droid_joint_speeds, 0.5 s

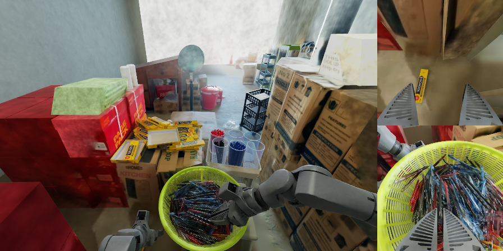R joints -34 -66 -42 -133 39 -53 23, 380 -66 33, 20 52 -83, 93 -36 0, 10. L joints 68 0 0 -102 1 54 0, 428 231 -183, 50 0 -86, 0 -100 0, 119. Base. Camera 39 26 670, 86 1 -51, 0 -100 -1

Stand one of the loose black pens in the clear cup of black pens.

[-0.01, 0.05, -0.06, 0.06, -0.06, 0.03, -0.02, 0.91, 0.00, 0.00, 0.00, 0.00, 0.00, 0.00, 0.00, 0.01, 0.000, 0.000, 0.000]
